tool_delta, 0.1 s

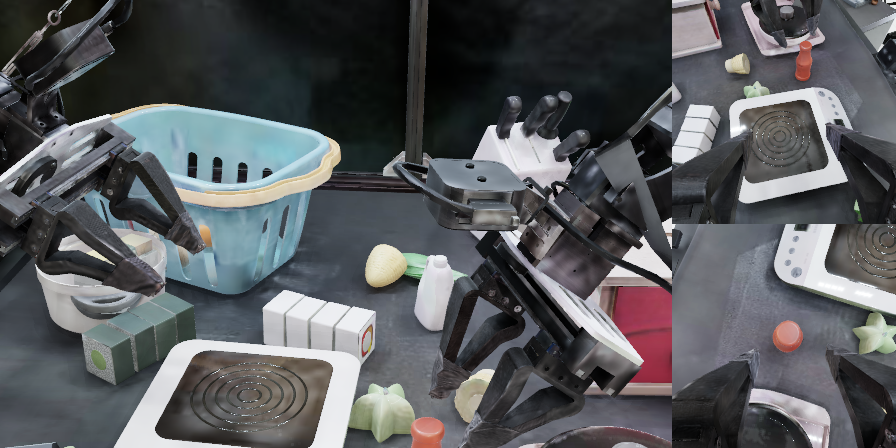R 77 343 460, -61 79 -12, -19 1 98, 51. L -115 281 550, 85 47 -26, -29 -1 -96, 58. Camera 425, 0 42 91, 100 0 0

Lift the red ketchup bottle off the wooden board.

R513495521500504499491 L500500500500500500500
